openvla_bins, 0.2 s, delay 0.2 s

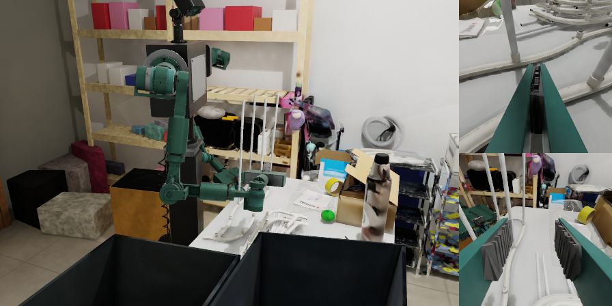R 166 88 1483, 25 -6 97, 97 8 -25, 39. L 76 200 1748, 61 57 -54, -76 23 -61, 0. Base. Head -15 58. Camera 821, 0 -94 -34

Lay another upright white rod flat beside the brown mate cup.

122 114 165 147 126 125 127 128 128 129 128 128 128 0 128 128 128 128 128
